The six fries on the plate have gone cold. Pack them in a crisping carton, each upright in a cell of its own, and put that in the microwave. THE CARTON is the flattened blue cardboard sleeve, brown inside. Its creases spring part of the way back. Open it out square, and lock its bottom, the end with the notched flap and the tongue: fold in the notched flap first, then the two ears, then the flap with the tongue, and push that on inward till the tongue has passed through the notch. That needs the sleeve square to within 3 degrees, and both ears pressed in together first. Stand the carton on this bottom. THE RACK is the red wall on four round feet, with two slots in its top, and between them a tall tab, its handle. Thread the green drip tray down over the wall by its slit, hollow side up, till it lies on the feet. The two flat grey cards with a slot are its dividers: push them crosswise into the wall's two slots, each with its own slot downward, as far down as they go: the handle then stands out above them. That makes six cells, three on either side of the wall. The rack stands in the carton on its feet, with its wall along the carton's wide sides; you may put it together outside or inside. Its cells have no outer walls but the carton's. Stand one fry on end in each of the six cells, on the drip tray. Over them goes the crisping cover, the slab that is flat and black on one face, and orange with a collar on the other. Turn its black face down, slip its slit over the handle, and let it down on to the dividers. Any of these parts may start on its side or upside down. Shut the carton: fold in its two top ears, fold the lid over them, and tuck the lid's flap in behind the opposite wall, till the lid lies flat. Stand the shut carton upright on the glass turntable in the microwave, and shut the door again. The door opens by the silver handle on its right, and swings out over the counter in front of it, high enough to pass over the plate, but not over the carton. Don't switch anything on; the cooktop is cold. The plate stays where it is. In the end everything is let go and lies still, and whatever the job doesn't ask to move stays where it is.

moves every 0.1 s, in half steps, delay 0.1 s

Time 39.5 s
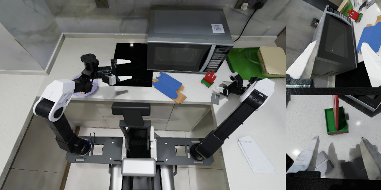C560 R620709386453554570585507552072 L481651372597512519498588453077

R510490489488534496500
R508490490488532496500
R508494490485534495500
R508494490485534495500
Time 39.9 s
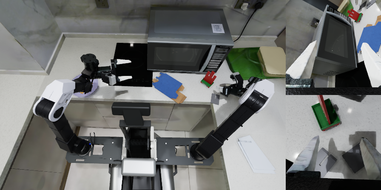C560 R623709384470562573595510530072 L481651372597512519498588453077

R506494490486534497500
R508494490486534497500
R508496490486532497500
R509496492486532497500
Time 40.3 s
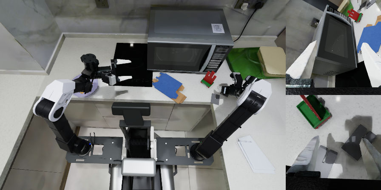C560 R626710382492572569599511500072 L481651372597512519498588453077

R508498490486534497500
R507498491486534497500
R507498491485532498500
R507498491485532498500
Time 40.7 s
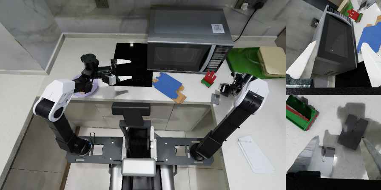C560 R628711379511580560596507473072 L481651372597512519498588453077

R509498495486532497500
R505494501492518498500
R504496500492518498500
R512498493487530498500
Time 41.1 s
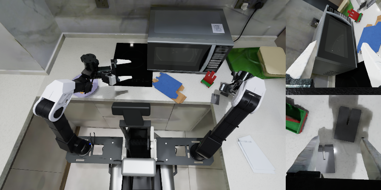C560 R630711377522585548589503455072 L481651372597512519498588453077

R506498499492520498500
R501498506
hold
hold
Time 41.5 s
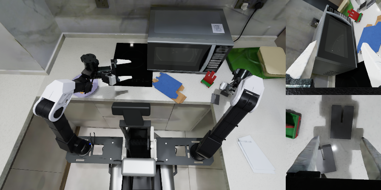C560 R631711376528586542584500445072 L481651372597512519498588453077

hold
R506522506
R511538510
R508542505
R504542500
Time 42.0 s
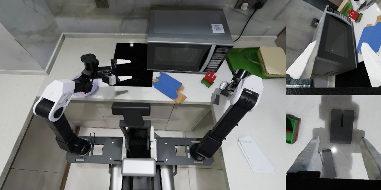C560 R632714378529586543583500445072 L481651372597512519498588453077

R504534500
R504530500
R503526498
R503522498498502501500
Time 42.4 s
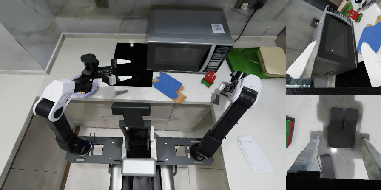C560 R633719379528586542583500445072 L481651372597512519498588453077

R503514498
R501514497
R501516497
R500520496
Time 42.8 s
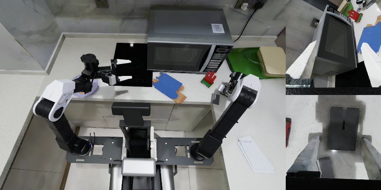C560 R633721379528586542583500445072 L481651372597512519498588453077

R501516495
R500510496498500501467
R501504497498500501467
R502504496498502501481
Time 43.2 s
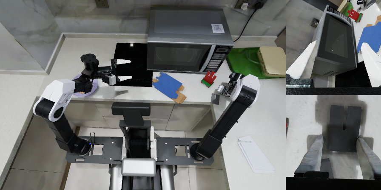C560 R633723379528586542583500445059 L481651372597512519498588453077

R501504495498502501491
R501506495498500501491
R501504497498500501491
R501504497
R500504496
R501504497
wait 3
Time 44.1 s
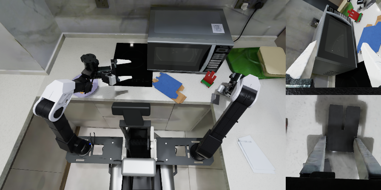C560 R633723379528586542583500444049 L481651372597512519498588453077

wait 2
R499492498
R499482498
R493458497500506507490
R489434497502512511490
R486430504504516519490
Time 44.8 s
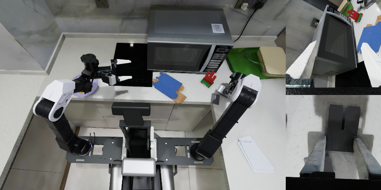C560 R632722376525590537581501442049 L481651372597512519498588453077

R486432511509520523490
R486442511507522524490
R487450510504524526490
R488450514504524526490
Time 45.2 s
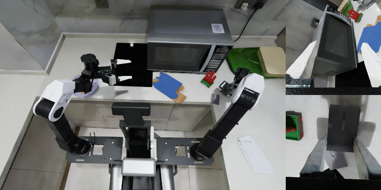C560 R628714375512594532569515429049 L481651372597512519498588453077

R489452513505522525490
R488456514504522526490
R489458513502524527490
R489458516504522526490
